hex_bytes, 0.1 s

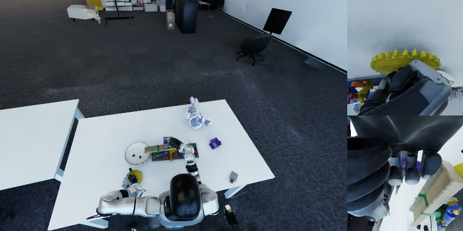R -44 835 482, -95 10 -31, 30 -8 -95, 17, tips 7 -81 133, 6 -111 131, 13 -77 86, 27 -80 86, 39 -82 70. L -241 966 319, 23 71 67, -95 -1 32, 24, tips 8 74 134, 4 111 133, 10 78 86, 25 81 82, 38 84 71. Camera 1011, 1 75 66, 100 -2 0

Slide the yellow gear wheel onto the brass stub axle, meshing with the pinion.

800800800800800800C56800800800800800800800800800800800800800800800800800800800800800FFF800800800800800800800800800800800800800800800
